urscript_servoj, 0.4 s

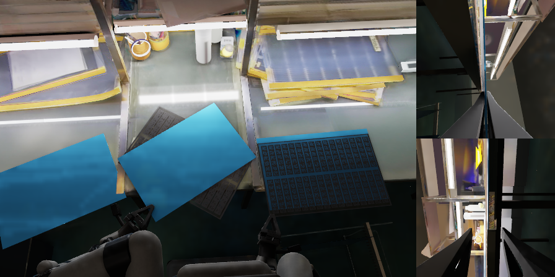R joints 58 51 -23 -134 113 -48 -44, 241 -198 4, 97 -25 0, -1 -1 -100, 39. L joints -4 74 -60 -91 118 5 -71, 302 224 7, 70 -71 7, -7 3 100, 3. Camera -15 34 1224, 43 -2 -90, -5 -100 0
servoj([1.0095, 0.8929, -0.4093, -2.3373, 1.9640, -0.8343, -0.7656]) # right
rq_move(144) # right
servoj([-0.0713, 1.2858, -1.0470, -1.5861, 2.0607, 0.0929, -1.2365]) # left
rq_move(246) # left

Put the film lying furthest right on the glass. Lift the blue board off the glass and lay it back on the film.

servoj([0.9695, 0.8862, -0.4331, -2.3421, 2.0261, -0.8955, -0.7851]) # right
rq_move(142) # right
servoj([-0.0302, 1.2987, -1.0035, -1.6086, 2.0563, 0.1033, -1.2202]) # left
rq_move(255) # left
